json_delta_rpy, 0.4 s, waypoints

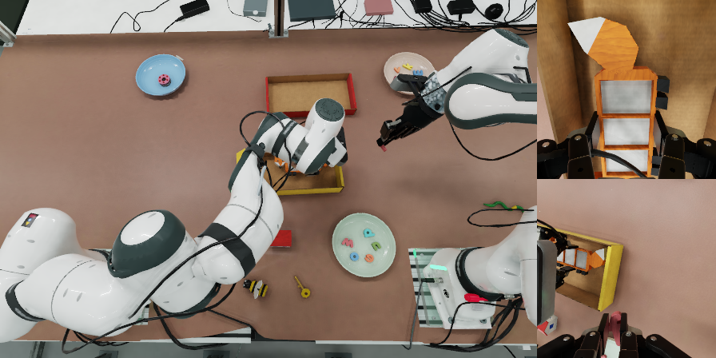R 357 -297 197, -14 38 -92, 22 -89 -40, 16. L 352 -88 38, 2 4 -100, -100 -4 -2, 52. Camera -12 26 938, 33 2 -94, -1 -100 -2

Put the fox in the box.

{"right": {"position": {"x": -0.1, "y": -0.1, "z": 0.0}, "grip": 0.00}, "left": {"position": {"x": 2.3, "y": -9.8, "z": -5.4}, "rotation": {"roll": -2.5, "pitch": 0.9, "yaw": 0.5}, "grip": 0.14}}
